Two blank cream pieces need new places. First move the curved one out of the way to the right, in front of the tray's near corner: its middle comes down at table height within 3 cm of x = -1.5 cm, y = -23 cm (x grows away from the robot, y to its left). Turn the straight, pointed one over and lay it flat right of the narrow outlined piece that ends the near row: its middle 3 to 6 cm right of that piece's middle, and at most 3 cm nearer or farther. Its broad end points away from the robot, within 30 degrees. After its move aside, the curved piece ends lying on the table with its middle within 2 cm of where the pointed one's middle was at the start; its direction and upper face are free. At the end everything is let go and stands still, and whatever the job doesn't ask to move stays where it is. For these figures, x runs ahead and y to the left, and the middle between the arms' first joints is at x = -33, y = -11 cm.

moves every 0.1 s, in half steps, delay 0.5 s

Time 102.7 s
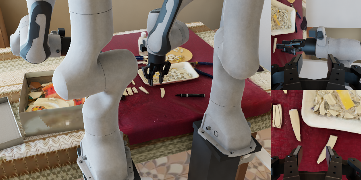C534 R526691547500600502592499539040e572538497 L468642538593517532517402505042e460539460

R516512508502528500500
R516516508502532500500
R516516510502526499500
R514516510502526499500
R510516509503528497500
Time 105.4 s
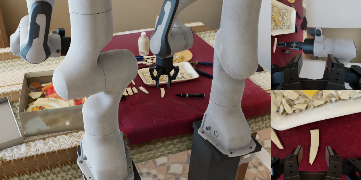C534 R533695547500600500600500503039e568539497 L468642538593518532517402506042e460539460

R504520509
R504520509
R504518509
R504516507
R502514507
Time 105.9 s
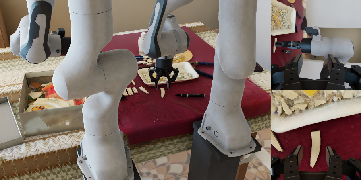C534 R533699548500600499600500502039e561541497 L468642538593518532517402506042e460539460

R502510507
R502508509
R502504509
R502502507
R500502506
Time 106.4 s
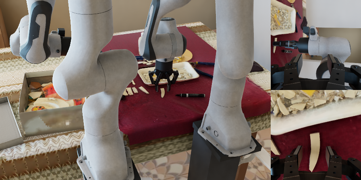C534 R533702548500600499600500502039e556543498 L468642538593518532517402506042e460539460

R500502506
R501502504
R501502504
hold
hold
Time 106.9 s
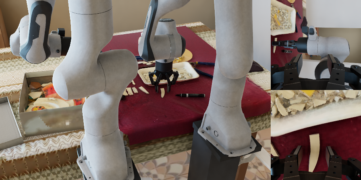C534 R533703548501600499600499503039e555544499 L468642538593518532517402506042e460539460

hold
hold
hold
R500498500500500500491
R500498500500500500491
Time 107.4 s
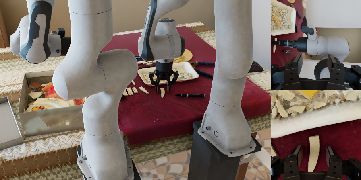C534 R534703549501600500600500504039e554544499 L468642538593518532517402506042e460539460

R500498500500500500494
hold
hold
hold
hold
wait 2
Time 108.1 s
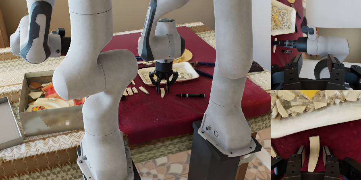C534 R534703549501600500600499504031e554544499 L468642538593518532517402506042e460539460

hold
R500500498500500500469
R499500498500500502469
R499500498500500502472
R499500498500500502481
R499500498500500500485
R499500498500500500485
R499500498500500500485
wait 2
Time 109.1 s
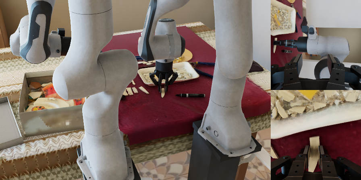C534 R534703549500600500600500504015e554544499 L468642538593518532517402506042e460539460

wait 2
R499492498
R499486498
R484472492500508500490
R471460483500516502490
R449458466497526503490
R432462452495534503490
R422476448493538502490
R424488450494540500490
R447494466494530499490
R454504478494528499490
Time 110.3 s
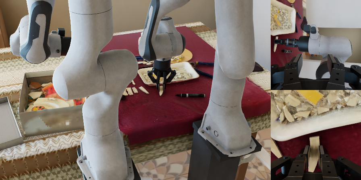C534 R531700550501600503600499501015e556543497 L468642538593518532517402506042e460539460

R460512486495528497490
R464516489495528497490
R468524490497526495490
R473528491498522493490
R481528495498518493490
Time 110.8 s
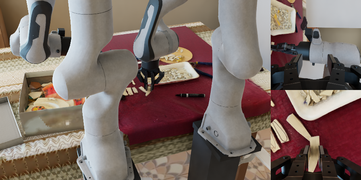C534 R517696542498600502598502482015e558541492 L468642538593518532517402506042e460539460

R484528498498516493490
R489528501497512495490
R491528504497510495490
R494526507497508495490
R498522508497504495490
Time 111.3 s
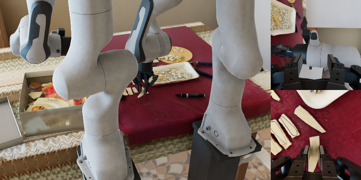C534 R510697539497600501595503469015e553543490 L468642538593518532517402506042e460539460

R500520508
R500514508
R500512508
R500508508
R500508506
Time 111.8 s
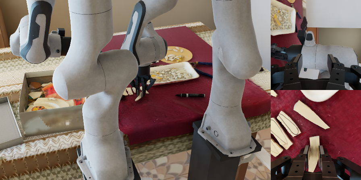C534 R508701538499600501593501464015e548545489 L468642538593518532517402506042e460539460

R500508506
R501508504
R500506502
hold
hold
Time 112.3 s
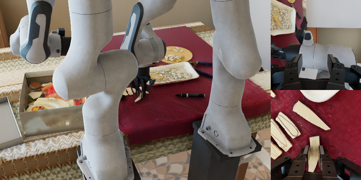C534 R508702538500600501593501464015e546546489 L468642538593518532517402506042e460539460

hold
hold
hold
R502500499500500500515
R500500498500500500515
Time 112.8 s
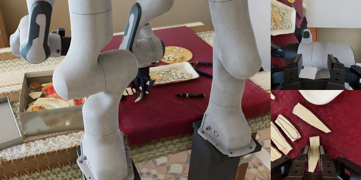C534 R508703539500600500593500464015e544547489 L468642538593518532517402506042e460539460

R502500499500500500515
R502500499500500500507
R502498500
hold
hold
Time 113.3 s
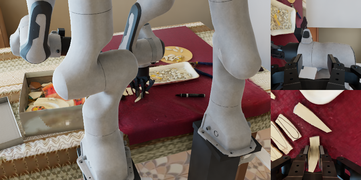C534 R508703539500600500593499464018e544547489 L468642538593518532517402506042e460539460

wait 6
R500492500
R500484500
R500464498
R499444496
R497422489500502502540
R496410483497504505540
R496412474496504507540
R496420468494504509540
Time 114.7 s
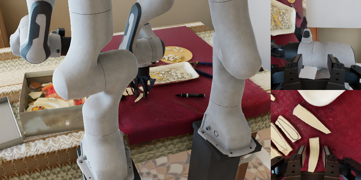C534 R508702540501600500593499464029e546546489 L468642538593518532517402506042e460539460

R496436466492506508536
R493446469492506508527
R493460478494506507518
R494472484497504505509
R497482489
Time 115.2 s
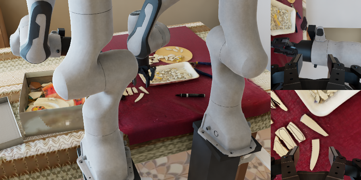C534 R508690543504600504594498466054e560540490 L468642538593518532517402506042e460539460

R497490489
R498492491
R498494491
R498494493
R496494493
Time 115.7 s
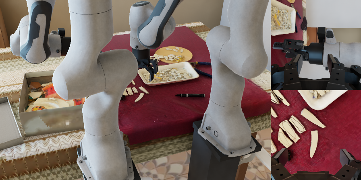C534 R508682540501600500594499465085e577538497 L468642538593518532517402506042e460539460

R497496495
R499496498
hold
hold
hold
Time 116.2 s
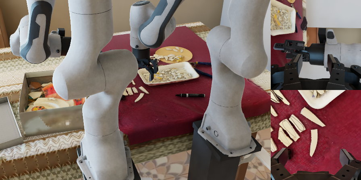C534 R508682539501600500593499464085e578538498 L468642538593518532517402506042e460539460

hold
hold
hold
hold
hold
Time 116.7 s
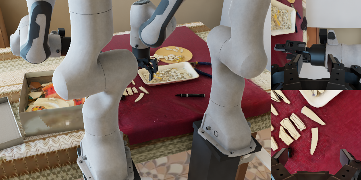C534 R508681539500600500593500463085e580538498 L468642538593518532517402506042e460539460

hold
hold
hold
hold
hold
